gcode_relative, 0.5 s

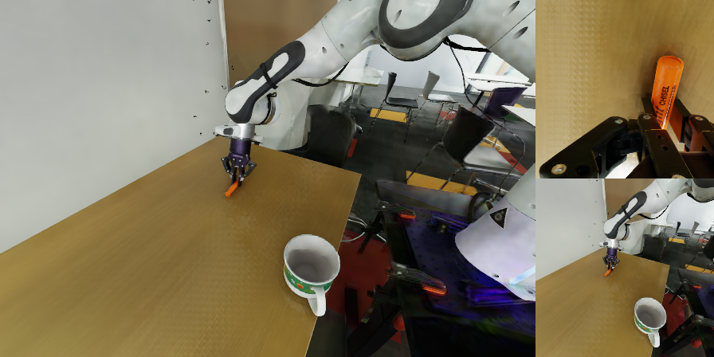R 689 -166 15, 2 34 -94, -100 8 0, 17. Camera 422 396 480, 20 -78 -59, -96 -27 3

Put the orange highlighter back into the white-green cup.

G91 G1 X-1.2 Y1.1 Z19.3 A-0.1 B0.0 C-0.6 S0.3
